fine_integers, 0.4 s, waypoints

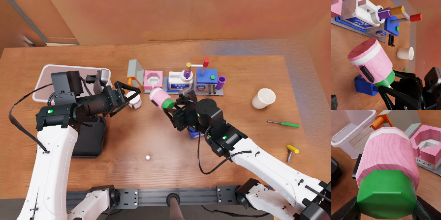R 308 16 184, 58 68 -45, 60 -73 -33, 45. L 317 147 270, 42 -76 -50, 2 -54 84, 85. Camera 68 36 801, 35 0 -94, -3 -100 -1
30844,1594,18428,-21827,-5405,-11262,4530,31682,14723,27011,21113,2747,4483,8489

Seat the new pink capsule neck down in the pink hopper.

30705,214,21041,-15857,-11253,-14828,0,30428,10316,26033,19569,4240,2153,8600
